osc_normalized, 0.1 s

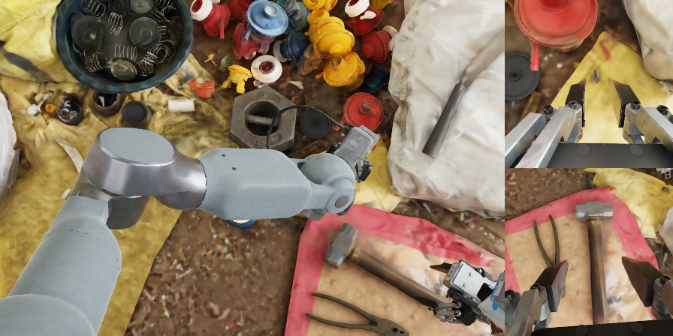R 260 -238 185, 16 50 -85, 95 -30 0, 59. L 508 -89 56, 49 -23 -84, -40 -92 2, 23. Camera 115 43 1222, 26 6 -96, 23 -97 0

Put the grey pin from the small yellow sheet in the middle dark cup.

[0.000, 0.000, 0.000, 0.000, 0.000, 0.000, -0.18, 0.002, -0.005, -0.018, 0.000, 0.000, 0.000, 0.53]
